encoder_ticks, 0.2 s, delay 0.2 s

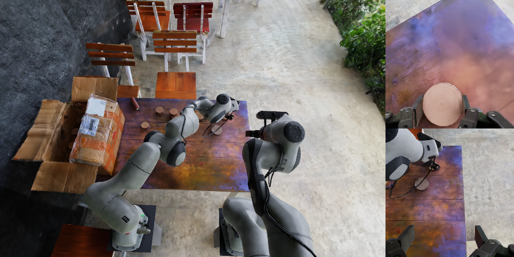R joints -6 -63 -6 -163 -1 126 -9, 350 -345 385, 46 -1 -89, 0 -100 1, 88. L joints -33 73 -12 -48 19 139 -14, 693 -245 15, 29 -18 -94, -53 -85 0, 56. Camera -149 -35 1277, 50 1 -86, 4 -100 1
1982,1332,1981,198,2032,3482,1943,88,1678,2884,1914,1505,2262,3632,1887,56

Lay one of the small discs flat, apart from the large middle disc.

1982,1332,1981,198,2032,3482,1943,88,1716,2739,1898,1284,2271,3706,1911,16
